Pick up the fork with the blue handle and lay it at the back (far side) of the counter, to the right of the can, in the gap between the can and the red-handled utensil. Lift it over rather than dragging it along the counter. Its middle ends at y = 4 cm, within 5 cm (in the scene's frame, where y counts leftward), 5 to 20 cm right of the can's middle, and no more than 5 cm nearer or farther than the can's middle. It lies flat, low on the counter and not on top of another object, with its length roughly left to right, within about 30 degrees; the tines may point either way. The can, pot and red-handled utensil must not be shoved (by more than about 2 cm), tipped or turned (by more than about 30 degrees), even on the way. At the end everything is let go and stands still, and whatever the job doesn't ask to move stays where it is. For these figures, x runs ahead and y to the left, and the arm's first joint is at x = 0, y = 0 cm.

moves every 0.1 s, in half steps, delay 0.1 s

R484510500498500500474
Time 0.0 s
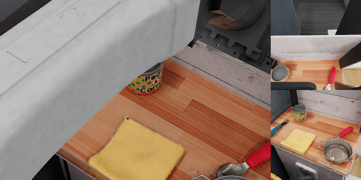C551 R530596345543569558580500440075

R468520500496500502474
R429544498495500505488
R395574496489502509509
R374598491484504514500
R376604488482508514500
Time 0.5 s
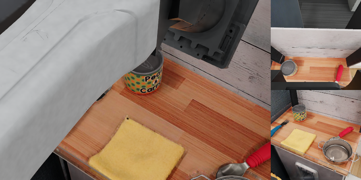C551 R518599347540569560583500444047

R377604484481512512500
R379602482483516510500
R381602480483516510500
R383602480483518508500
R389604481481518508500
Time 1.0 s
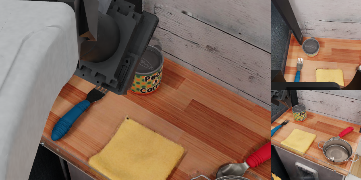C551 R489614348533576556585502447048

R391608479479518507500
R419592477482518504500
R443574478486518502500
R479552478490516499500
R495540478490512497500
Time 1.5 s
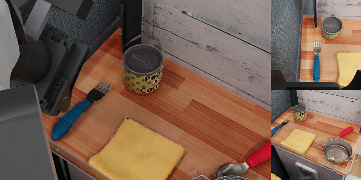C551 R469627348530582549583503444048

R506534479490508497500
R505534477489504495500
R505534477487502495500
R505534477487502493500
R506530479489500495500
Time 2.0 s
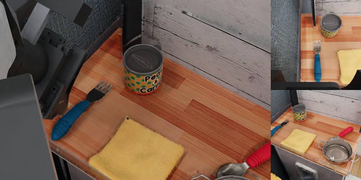C551 R468628347532582548581503441048

R504518485494500497500
R501508494
hold
hold
hold
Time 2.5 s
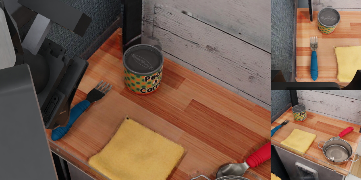C551 R469631345533583545580500441048

hold
R506516513
R511532527500498500500
R519554538498496500500
R527568539496494498500
R523562527494492501500
R518552514492492501500
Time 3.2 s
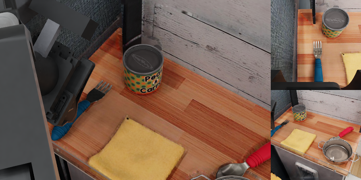C551 R471640353534582546580501440048

R511534507494494503500
R512536499492496501500
R511534491490496499500
R513534486488498499500
R512532484486498500500
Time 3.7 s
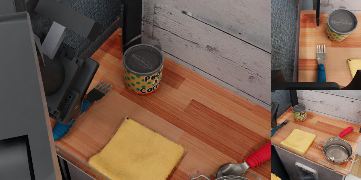C551 R471642356532580550582503442048

R512532484486498500500
R512532484486498500500
R512532484486498500500
R512530482486500500500
R500500500500500500500
R500500500
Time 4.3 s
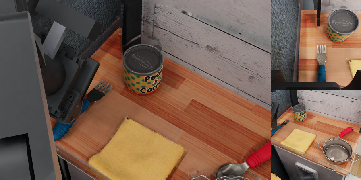C551 R471643356531581550582503443048

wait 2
R505504493498496502500
R509508489497492506500
R510514485495488509500
R507512487495486511500
R494500503503488510500
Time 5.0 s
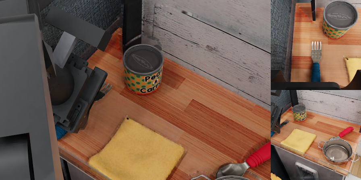C551 R474647353529584546583502444048

R489494513509490507500
R493492513509496507500
R493492513509498507500
R493492513507498507500
R493492513507498507500
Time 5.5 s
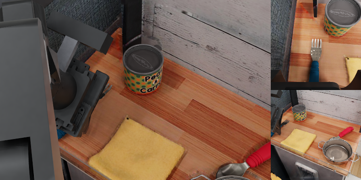C551 R474648352527584547585502448048

R493492513507500507500
R493492513509500507500
R494492515509500507500
R493492513509500507500
R493492513507500507500
R494492515507500507500
R494492515507500507500
R494492515507500507500
R494492515507500507500
R490488521514502514492
R487484530520502520492
R485484528520502520460
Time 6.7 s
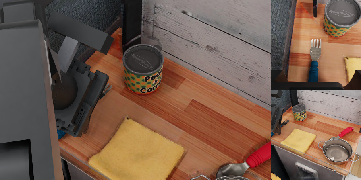C551 R474647352527584547585502448041

R477484531518500518462
R500500500500500500473
R500500500500500500479
R498498504500500500480
R496498504500500502480
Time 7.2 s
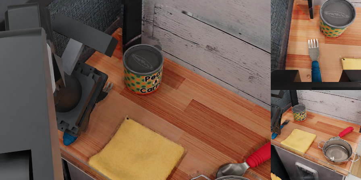C551 R476648351528583548585502447021

R496478502
R498458502
R505420495
R512384497510500503490
R515374504521498506490
R513384507525496505490
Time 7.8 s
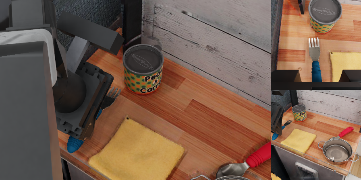C551 R479642345531587539584495445021

R506416515523496505490
R499434526523496503490
R494442533521496504490
R494444533521496504490
R494444533523496503490
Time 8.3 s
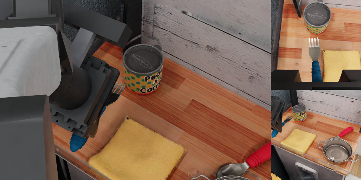C551 R481637342529587539584496446021

R494444533523498503490
R495452527518498502490
R496470519512498503490
R499490506
hold
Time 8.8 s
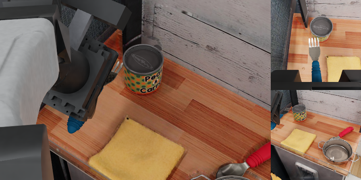C551 R480630346528584548585502447021

hold
hold
R517500490500488498490
R534500478498476496490
R572506459495446493490
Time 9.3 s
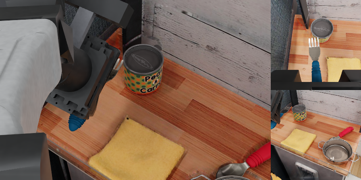C551 R481629346526583549586503448021

R598520440489416489490
R612528445486392486490
R604530462488372485490
R594534491493360489490
R598530525503354490490
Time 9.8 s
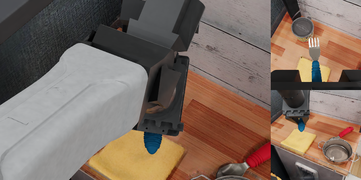C551 R508629336508585552599498487021

R602530561515358490490
R604542576523366487490
R579556569523394487490
R551562554521422489490
R520556532513450492490
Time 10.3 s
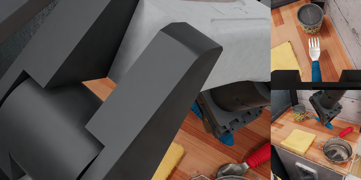C551 R528637343474584547585497553021

R506552517506470497490
R498544504502486502490
R496540500498492504490
R491534495497496506490
R489532491495498507490
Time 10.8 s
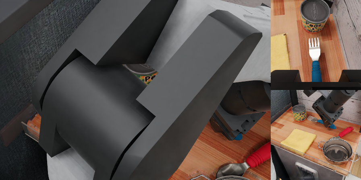C551 R532643348469582547571488569021

R489530489495500507490
R486530487493500507490
R484530486491500509490
R484530486491500509490
R484528486493500507490
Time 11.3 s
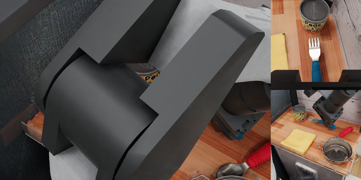C551 R533644349468582547571487569021

R487520489495500507490
R493510495
hold
hold
hold
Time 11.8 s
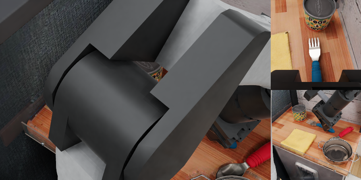C551 R531647347466582545571492569021

hold
R500498500500500500528
R500500500500500500528
R500498500500500500525
hold
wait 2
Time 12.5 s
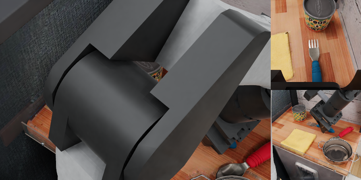C551 R531647347466582545571492569048

hold
hold
R505482505500500498515
R509466511500500498515
R513430511502500498506
R518398512503500494500
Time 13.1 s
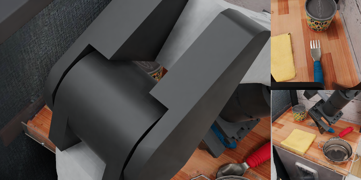C551 R530645346464582543572495570063

R514390500507500491500
R513390488511500487500
R513418492513500486500
R517444504513500486500
R513466511509498489500
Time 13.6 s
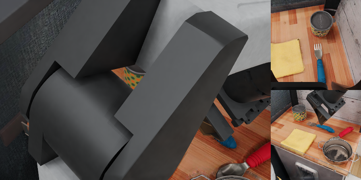C551 R530631343463582543572497569062

R511472509507498491500
R511472509507500491500
R511472509507500491500
R509474509507500491500
R507478507505500493500
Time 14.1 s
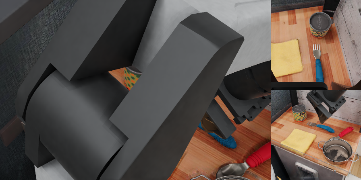C551 R530629344464582544572494570062

R504488504
hold
hold
hold
hold
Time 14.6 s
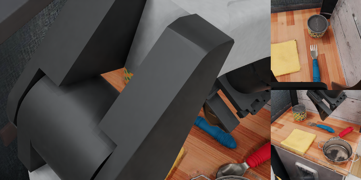C551 R531627345466582546571491569062

hold
hold
hold
hold
hold
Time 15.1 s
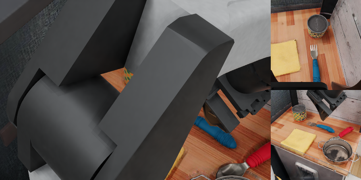C551 R531627345466582546571491569062

hold
hold
hold
hold
hold
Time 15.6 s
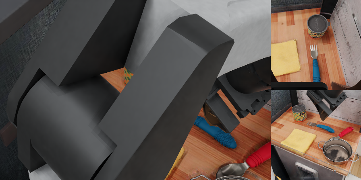C551 R531627345466582546571491569062

done
